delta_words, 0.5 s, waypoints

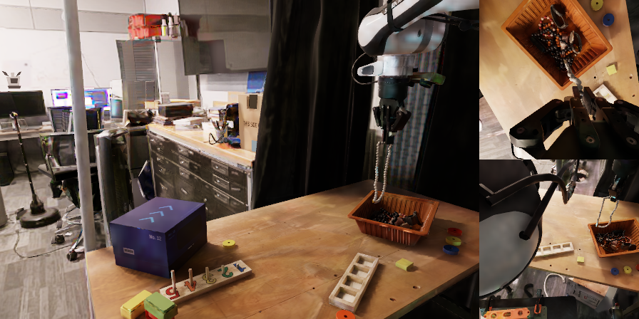R 402 172 852, 2 100 4, 17 4 -99, 7. Camera 466, -1 25 97, 100 3 0

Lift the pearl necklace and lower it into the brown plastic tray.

R right 59 down 3 away 71 tipnear 2 ccw 1 tipleft 1 close 7
